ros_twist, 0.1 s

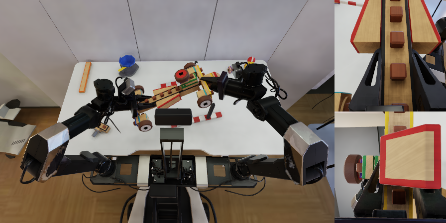R 258 -118 298, 46 84 -27, -8 -27 -96, 31. L 197 84 249, 23 -94 -24, -95 -27 15, 31. Camera -173 1 859, 47 3 -88, 3 -100 -2

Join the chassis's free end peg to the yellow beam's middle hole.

right_twist: {linear: {x: 0.005, y: 0.000, z: 0.001}, angular: {x: 0.00, y: 0.00, z: 0.00}}
right_gripper: {position: 0.000}
left_twist: {linear: {x: 0.000, y: -0.002, z: -0.004}, angular: {x: 0.00, y: 0.00, z: 0.00}}
left_gripper: {position: 0.000}
